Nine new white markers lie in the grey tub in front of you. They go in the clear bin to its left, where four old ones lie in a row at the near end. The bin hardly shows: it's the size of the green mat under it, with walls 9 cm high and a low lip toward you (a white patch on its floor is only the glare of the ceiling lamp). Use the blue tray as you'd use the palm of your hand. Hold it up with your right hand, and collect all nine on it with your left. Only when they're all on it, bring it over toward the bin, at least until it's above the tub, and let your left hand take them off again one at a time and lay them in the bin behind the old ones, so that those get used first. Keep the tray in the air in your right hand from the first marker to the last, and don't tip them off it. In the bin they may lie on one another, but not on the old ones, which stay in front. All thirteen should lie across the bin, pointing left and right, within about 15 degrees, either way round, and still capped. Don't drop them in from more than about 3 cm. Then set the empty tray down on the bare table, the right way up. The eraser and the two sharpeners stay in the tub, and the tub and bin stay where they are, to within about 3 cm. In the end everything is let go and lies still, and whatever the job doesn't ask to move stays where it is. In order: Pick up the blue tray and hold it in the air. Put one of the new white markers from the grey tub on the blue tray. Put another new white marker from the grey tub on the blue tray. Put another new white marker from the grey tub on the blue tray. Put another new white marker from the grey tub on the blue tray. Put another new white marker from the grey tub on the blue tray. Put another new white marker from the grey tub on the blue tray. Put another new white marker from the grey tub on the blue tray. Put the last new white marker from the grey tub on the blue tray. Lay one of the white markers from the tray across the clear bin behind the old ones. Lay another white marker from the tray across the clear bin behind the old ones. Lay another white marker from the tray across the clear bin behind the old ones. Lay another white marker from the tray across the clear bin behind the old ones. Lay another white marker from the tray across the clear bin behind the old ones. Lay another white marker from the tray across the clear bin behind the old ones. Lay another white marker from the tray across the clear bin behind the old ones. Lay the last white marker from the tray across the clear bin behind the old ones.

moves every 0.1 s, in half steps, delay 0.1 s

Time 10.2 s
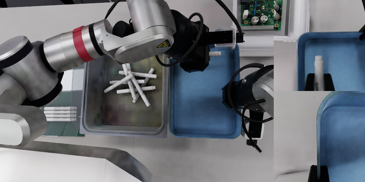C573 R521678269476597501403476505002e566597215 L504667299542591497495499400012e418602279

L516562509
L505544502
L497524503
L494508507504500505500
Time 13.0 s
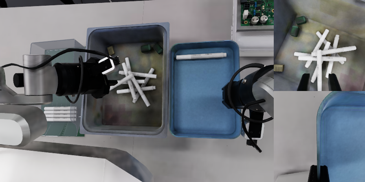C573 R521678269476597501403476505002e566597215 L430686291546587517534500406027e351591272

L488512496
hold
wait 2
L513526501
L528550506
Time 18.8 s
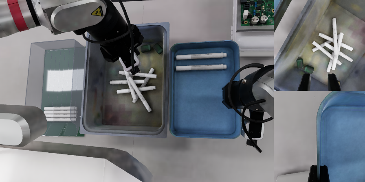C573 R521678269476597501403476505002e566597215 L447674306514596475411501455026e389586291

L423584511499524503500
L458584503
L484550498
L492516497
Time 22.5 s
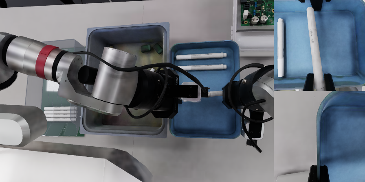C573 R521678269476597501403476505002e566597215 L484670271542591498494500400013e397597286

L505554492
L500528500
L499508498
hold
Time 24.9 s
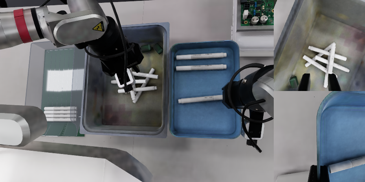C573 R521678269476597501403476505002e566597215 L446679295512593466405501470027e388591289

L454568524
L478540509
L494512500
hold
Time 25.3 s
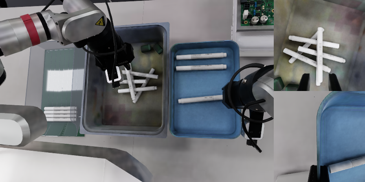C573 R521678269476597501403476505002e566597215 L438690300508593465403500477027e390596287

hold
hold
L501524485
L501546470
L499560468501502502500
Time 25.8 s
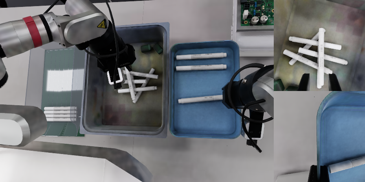C573 R521678269476597501403476505002e566597215 L439693298509593466403501477027e391598286

L498562479
L498550488
L498536494
L499518498501502502481
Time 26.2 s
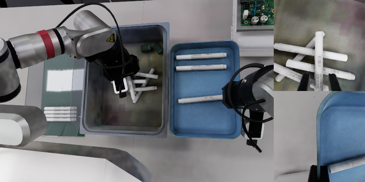C573 R521678269476597501403476505002e566597215 L438704294508594466403500478027e395604282

L501504497500502500481
L499500498500500500490
hold
hold
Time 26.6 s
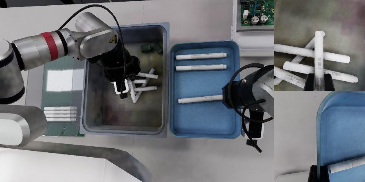C573 R521678269476597501403476505002e566597215 L439705294508594466402500478012e396605282

hold
L502464499500500500504
L503428497
L520396490502488499500
L538382477500474500500
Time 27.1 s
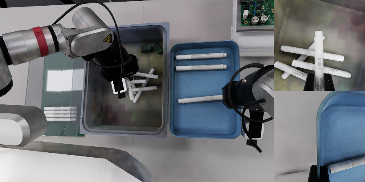C573 R521678269476597501403476505002e566597215 L440696292508594466403499475012e390600285

L559388464502460499500
L571398456504450499500
L580412446501446497500
L552450467502468499500
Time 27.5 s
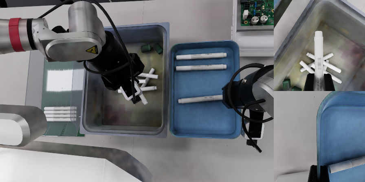C573 R521678269476597501403476505002e566597215 L452674284519594471418499443012e383589289

L551456465502470499500
L541466473502470499500e509502501
L558466461501468497500e523510500
L543478468500470500500
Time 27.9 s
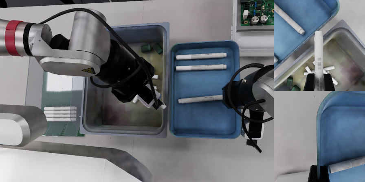C573 R521678269476597501403476505002e566597215 L462666277525594478435499424012e385587290

L560468455501468497500
L547476471502468499500
L570478449501466497500
L593484436501446502500
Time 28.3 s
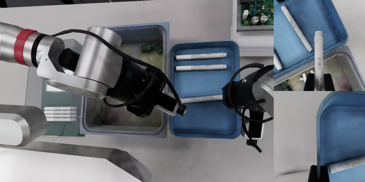C573 R521678269476597501403476505002e566597215 L473661269530594485458499409012e394590290

L606508418501452497500
L599538428501456497500
L561570447498472501500
L535582467500488500500
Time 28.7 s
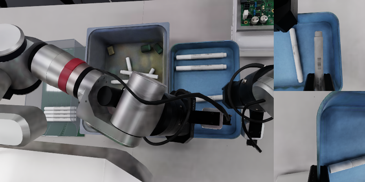C573 R521678269476597501403476505002e566597215 L492666255534594497492500400012e412598283

L510570487501494502500
L503550492
L501526502
L499508498
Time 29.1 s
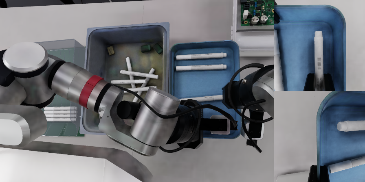C573 R521678269476597501403476505002e566597215 L495678253534594499496500400012e417605277

hold
hold
L500498500500500500514
L500498500500500500508
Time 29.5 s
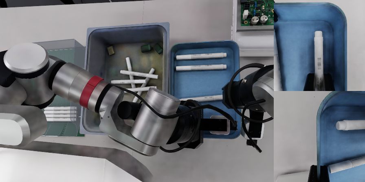C573 R521678269476597501403476505002e566597215 L495679253534594499496500400014e417605277

L498466501
L494434502
L455432528
L414446548
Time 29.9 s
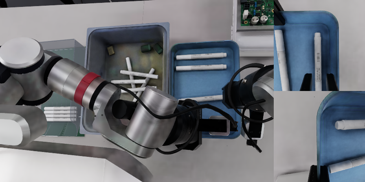C573 R521678269476597501403476505002e566597215 L493671253534594498496500400021e413602280

L388484560500494500500
L383514562501494497500
L377538558499494498500
L380546555499492498500
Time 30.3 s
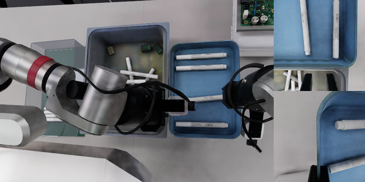C573 R521678269476597501403476505002e566597215 L470669265535594499498500400021e390598285

L382554554500492500500
L383560554500494500500
L385566553500494500504
L387570552501494502500e425492462
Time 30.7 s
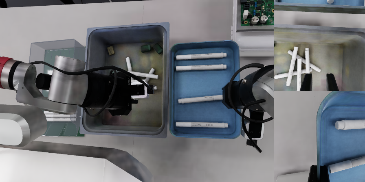C573 R521678269476597501403476505002e566597215 L447680276537593501502500400021e367595281

L409564542e452500469
L433558532
L465532516
L486510503
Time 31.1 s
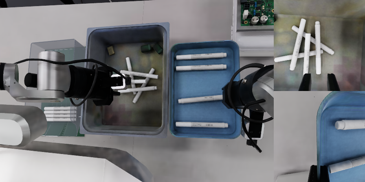C573 R521678269476597501403476505002e566597215 L430692284537593502504500400024e358594276

hold
hold
L516522498
L532546499
L526558496
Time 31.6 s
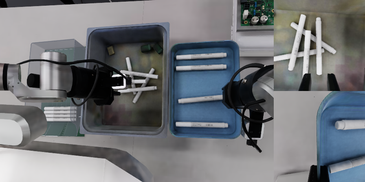C573 R521678269476597501403476505002e566597215 L432696284536593502504500400024e360596276

L516560496
L506548498
L502536499
L500520500498500501484
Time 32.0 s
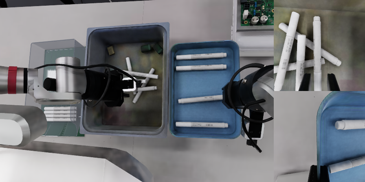C573 R521678269476597501403476505002e566597215 L435707284536593502504500400024e366604275

L501506497498500501484
L501500502500500500492e496504495
hold
hold
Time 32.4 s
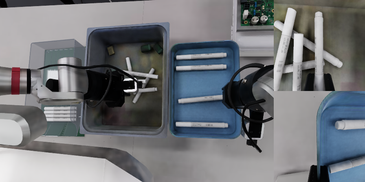C573 R521678269476597501403476505002e566597215 L435708283536593501504500400012e367605274

hold
L499498503500500500505
L501464502
L501432502
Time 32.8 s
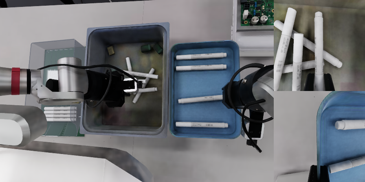C573 R521678269476597501403476505002e566597215 L435707283536593500504499400012e366604274

L510398505
L516380502
L531374503503504497500
L539378502503506497500e491460516
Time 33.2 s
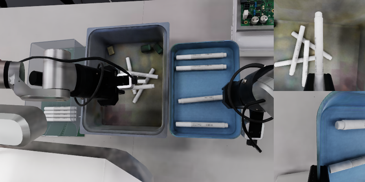C573 R521678269476597501403476505002e566597215 L437686283536593500504499400012e361594278

L558388501501506497500e514476520
L575396499
L599416496500506496500
L613438493503508497500
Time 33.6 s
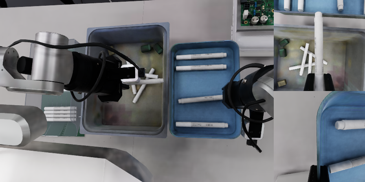C573 R521678269476597501403476505002e566597215 L450665283536593499501499400012e366589283

L623474491501506497500
L628498492501506497500
L617532491e611548494
L606554491499504498500e601554478
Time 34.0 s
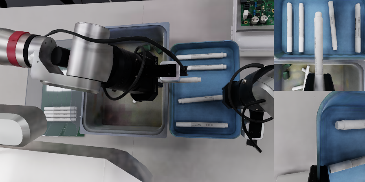C573 R521678269476597501403476505002e566597215 L475661281538593499497500400012e388592288

L571568490
L545572493
L518564495
L504548494
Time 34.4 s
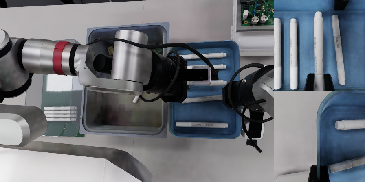C573 R521678269476597501403476505002e566597215 L488674281538592498496500400012e402601284

L499524496
L500508496
hold
hold
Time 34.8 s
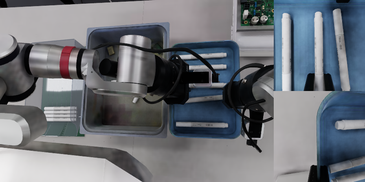C573 R521678269476597501403476505002e566597215 L489679280538592498496500400012e403603282

hold
L499500498500500500514
L500498500500500500509
L498470501
L496442500
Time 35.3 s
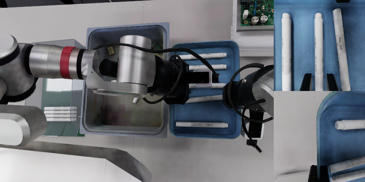C573 R521678269476597501403476505002e566597215 L488678280538592498496500400021e402603283

L460434513
L422440519501502497500
L393480528501500497500
L386516527500502496500
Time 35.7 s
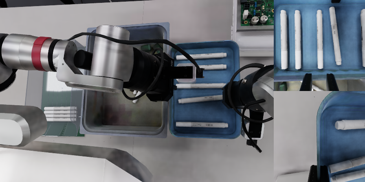C573 R521678269476597501403476505002e566597215 L478667282539592498495500400021e391597286

L380544523499502496500
L383552519
L385560519497500499500e408504456
L389562519499502496500e420504454
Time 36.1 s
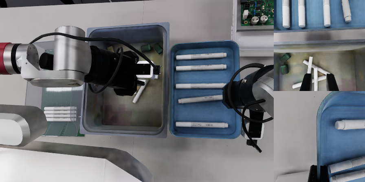C573 R521678269476597501403476505002e566597215 L454675287542591497492500400021e369595281

L393568522499498496504
L395570523
L416566515
L438558511
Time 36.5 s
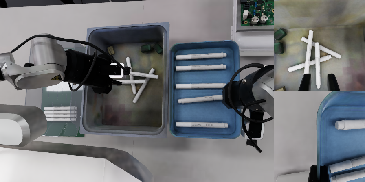C573 R521678269476597501403476505002e566597215 L433689292545589496491500400024e357596274

L469532503
L490510497
hold
hold
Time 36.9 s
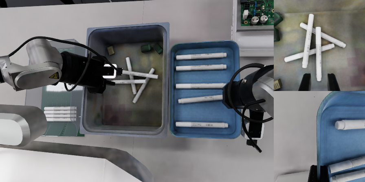C573 R521678269476597501403476505002e566597215 L427694293544590497492500400024e356598272

L516524498
L533548496
L528560494
L516560496
L505550496
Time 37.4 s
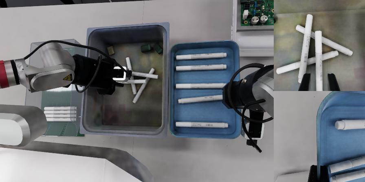C573 R521678269476597501403476505002e566597215 L432702293544590497492500400024e362603272

L502536495
L499518498499500498484
L501506497499500498484
L501502502500498500492
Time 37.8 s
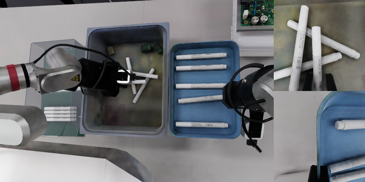C573 R521678269476597501403476505002e566597215 L433710292545589496492500400015e366608271

hold
hold
hold
L498500501500500500505
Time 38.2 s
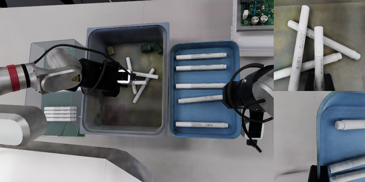C573 R521678269476597501403476505002e566597215 L433710292545589496492500400012e365607271

L504466499
L510432494
L535404484
L553392471
L570388464
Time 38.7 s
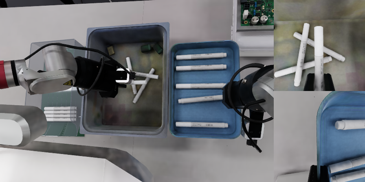C573 R521678269476597501403476505002e566597215 L437696289544590496494499400012e362602273

L574394463
L581398460501500497500
L584402457e538512515
L591410452e556520517
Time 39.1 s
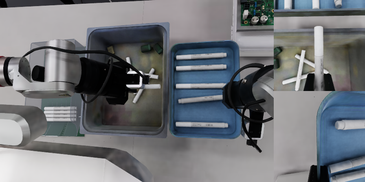C573 R521678269476597501403476505002e566597215 L452675280544590497494499400012e365599277

L595416451500500496500
L604428447
L610442445503500497500
L608482447
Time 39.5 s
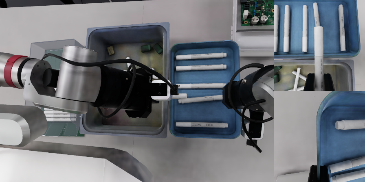C573 R521678269476597501403476505002e566597215 L472660270545589497496499400012e380603280

L604520453
L574556465500500500509
L550572479
L525574486
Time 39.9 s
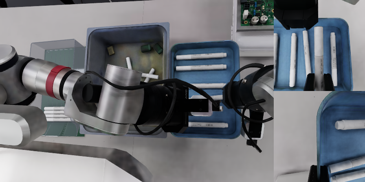C573 R521678269476597501403476505002e566597215 L491665262547588499496500400012e399609278

L515564490
L507550495
L503538497
L501520497
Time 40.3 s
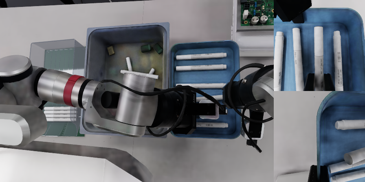C573 R521678269476597501403476505002e566597215 L494677261546589499497500400012e403613274

L499506496
hold
hold
L499500498500502500514
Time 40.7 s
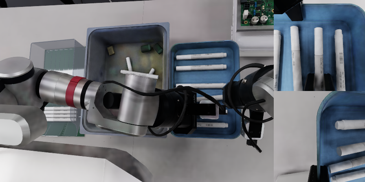C573 R521678269476597501403476505002e566597215 L494679261546589499497500400013e403614273

L499498498500502500508
L499468498
L496440501
L465432533500502500500
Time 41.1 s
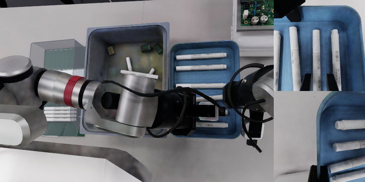C573 R521678269476597501403476505002e566597215 L493675260546589498496500400021e401613274

L429440555500504500500
L407480575503506503500
L401512577501510504500
L397534576500510504504
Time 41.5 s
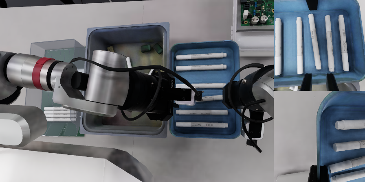C573 R521678269476597501403476505002e566597215 L479668271545589495490500400021e388605280

L401544577501510504500
L401554572500508506505
L400560569500508506500
L404566567500508504500e459500482
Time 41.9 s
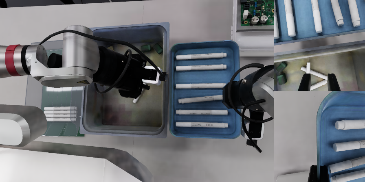C573 R521678269476597501403476505002e566597215 L458677287542591492481500402026e373600281

L407568564500504504500e471510479
L430560551
L447554540
L476530520
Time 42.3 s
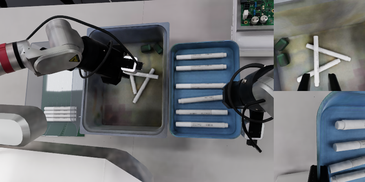C573 R521678269476597501403476505002e566597215 L441691298539592491477500403026e367601278

L494508507
L505498502
L503498503
L503498501
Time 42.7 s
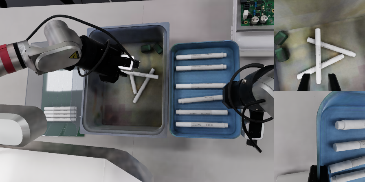C573 R521678269476597501403476505002e566597215 L439693300539592491478499402026e368603277

L503498501
L501498502
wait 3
L516524496
L531546492
L528560489
L514562492
L504550494
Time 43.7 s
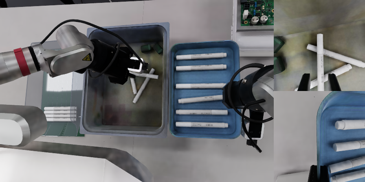C573 R521678269476597501403476505002e566597215 L444702300540591491478500402026e375607276

L500538496
L499520498500500500482
L501506497499500498482
L502500499500500500490
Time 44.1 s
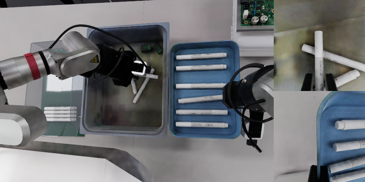C573 R521678269476597501403476505002e566597215 L444709299540591491478500402015e379611274

hold
hold
hold
L499502498500502500505
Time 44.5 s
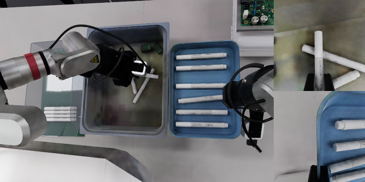C573 R521678269476597501403476505002e566597215 L444709299540591491479500402012e379611274

L500466500
L500432500
L506398504502492499500
L509382501502484499500
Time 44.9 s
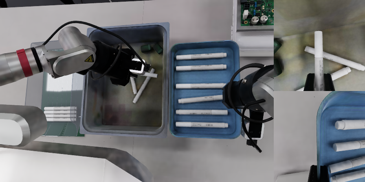C573 R521678269476597501403476505002e566597215 L445699298540591491480499402012e374606276

L521376498502476499500
L530376499502468499500
L549382494502462499500
L563390491504460499500
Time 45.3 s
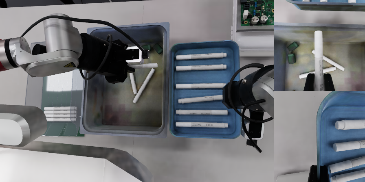C573 R521678269476597501403476505002e566597215 L450674297540592500503498400012e368597280

L589410481504460499500e560518516
L607430476502458499500e596530516
L621466468501460497500
L624494471501462497500
